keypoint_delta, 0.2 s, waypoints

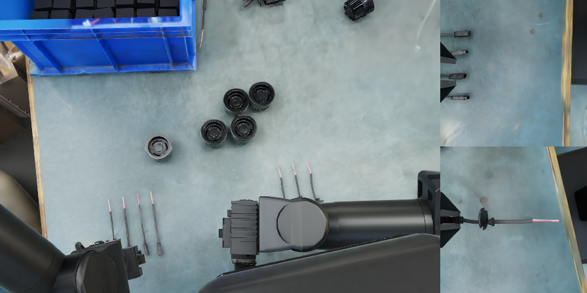R 43 901 32, 0 100 0, -100 0 2, 8. L -189 891 -17, -2 99 10, -98 0 -22, 19. Camera 955, 0 97 24, 100 0 0

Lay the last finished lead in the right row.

R501499502491500501508500500 L500500500496500499504500501
